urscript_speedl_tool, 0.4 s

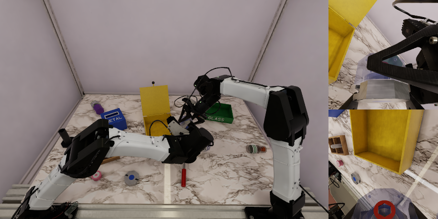R 108 505 507, -61 78 -14, 74 63 24, 61. L 117 505 472, 14 27 95, 61 -78 13, 58. Camera 643, 1 65 76, 100 -2 0

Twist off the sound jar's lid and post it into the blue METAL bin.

speedl(in_tool([-0.002, -0.001, -0.001, 0.01, -0.01, 0.00]), a=5) # right
rq_move(201) # right
speedl(in_tool([0.001, 0.000, 0.000, -0.23, 0.00, -0.39]), a=5) # left
rq_move(210) # left
